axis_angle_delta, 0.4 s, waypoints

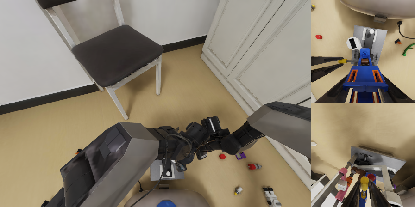R 345 -109 219, 10 53 -84, -94 -22 -25, 14. L 325 -29 284, 26 5 -96, -22 98 -1, 44. Camera 230 40 823, 51 0 -86, -1 -100 0

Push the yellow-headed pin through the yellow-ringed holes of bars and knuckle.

right position: -0.1 0.4 0.0; rotation: 0.36 -0.88 -0.31 0.3; gripper: 0.0
left position: 0.0 0.0 0.0; rotation: 0.12 0.90 -0.42 0.2; gripper: 2.8
